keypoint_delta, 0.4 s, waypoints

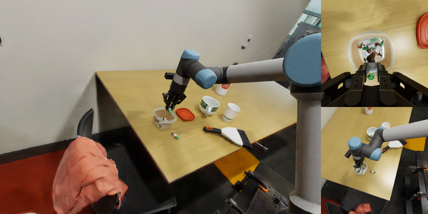R 211 530 796, 0 100 0, 92 0 39, 18. Camera 661, 17 56 81, 96 -29 0

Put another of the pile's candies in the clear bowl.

R497533502515500505483500492
